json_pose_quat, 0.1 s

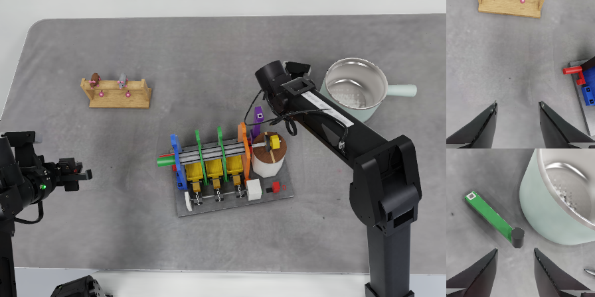R 481 -173 81, 50 -41 -76, -40 -89 21, 30. L 251 332 214, 59 -9 -80, 2 -99 12, 33. Camera -1 2 866, 41 4 -91, 2 -100 -3
{"right": {"position": [0.481, -0.173, 0.081], "rotation": [0.168, 0.925, -0.161, 0.299], "gripper": 0.030}, "left": {"position": [0.251, 0.332, 0.214], "rotation": [0.057, 0.948, 0.027, 0.311], "gripper": 0.033}}

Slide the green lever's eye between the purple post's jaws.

{"right": {"position": [0.486, -0.178, 0.070], "rotation": [0.169, 0.927, -0.157, 0.296], "gripper": 0.027}, "left": {"rotation": [0.056, 0.948, 0.027, 0.311], "gripper": 0.034}}
